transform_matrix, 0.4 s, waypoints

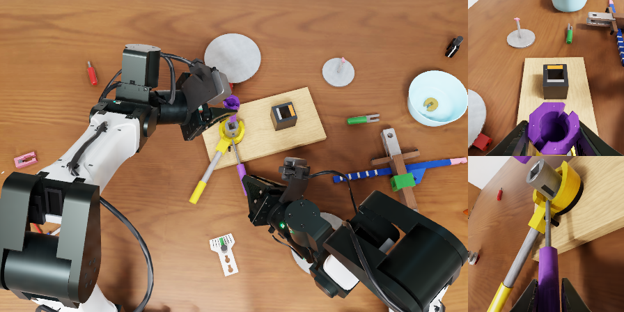R 283 8 46, 72 59 -36, 20 -68 -71, 14. L 398 51 141, 27 -84 -47, -96 -29 -3, 29. Camera 35 35 898, 33 1 -94, 1 -100 0
right matrix: 0.664 0.202 0.720 0.283 -0.436 -0.677 0.593 0.008 0.607 -0.707 -0.362 0.046; gripper: 0.014
left matrix: 0.114 -0.957 0.267 0.398 -0.461 -0.289 -0.839 0.051 0.880 -0.027 -0.474 0.141; gripper: 0.029

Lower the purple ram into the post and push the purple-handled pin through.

right matrix: 0.664 0.195 0.722 0.283 -0.439 -0.680 0.587 0.009 0.606 -0.707 -0.366 0.047; gripper: 0.000
left matrix: 0.145 -0.957 0.252 0.393 -0.459 -0.291 -0.840 0.051 0.877 0.006 -0.481 0.127; gripper: 0.000
